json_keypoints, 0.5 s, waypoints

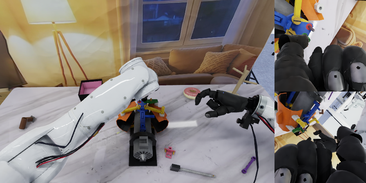R 446 -237 263, -34 85 -39, -94 -33 8, 42, tips -62 -105 192, -51 -158 205, -50 -116 104, -25 -109 113, -14 -106 108. L 570 -37 218, 9 16 -98, 96 -28 4, 22, tips -18 122 206, -7 140 205, -23 116 122, -2 109 119, 11 106 111. Camera 88 -19 703, 71 2 -70, 1 -100 -2
{"right": {"points": [486.8, -339.7, 310.6, 475.3, -226.7, 260.8, 417.1, -247.5, 265.7], "thumb": [-62.4, -104.8, 191.7], "index": [-51.4, -158.2, 204.8], "middle": [-49.8, -115.8, 103.7], "ring": [-25.4, -108.6, 112.9], "little": [-14.0, -106.4, 107.5]}, "left": {"points": [559.8, -56.3, 335.4, 590.4, -42.5, 218.3, 550.0, -30.7, 216.7], "thumb": [-18.2, 121.8, 206.4], "index": [-7.1, 140.4, 205.3], "middle": [-23.3, 116.2, 121.6], "ring": [-2.4, 109.3, 119.1], "little": [11.2, 105.9, 111.2]}}

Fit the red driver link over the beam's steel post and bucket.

{"right": {"points": [486.8, -339.7, 310.4, 476.7, -226.2, 260.7, 415.7, -248.0, 265.9], "thumb": [-61.8, -105.3, 191.6], "index": [-50.9, -157.5, 204.5], "ring": [-25.4, -108.7, 112.8]}, "left": {"points": [532.3, 109.6, 343.6, 567.6, 121.4, 227.3, 525.1, 107.9, 221.7], "thumb": [-18.0, 122.0, 206.3], "index": [-7.1, 140.2, 205.1]}}
